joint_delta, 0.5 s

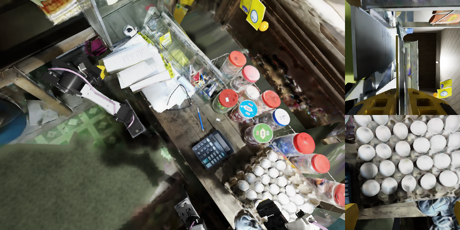R joints -12 78 98 -83 -5 -12, 278 -354 303, 47 -1 -88, 1 -100 2, 94. L joints 120 122 58 -81 80 57, 24 595 87, 92 37 -10, 10 1 99, 10. Camera 96 18 955, 12 18 -98, 84 -54 0

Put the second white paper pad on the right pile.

L527430267530469633490
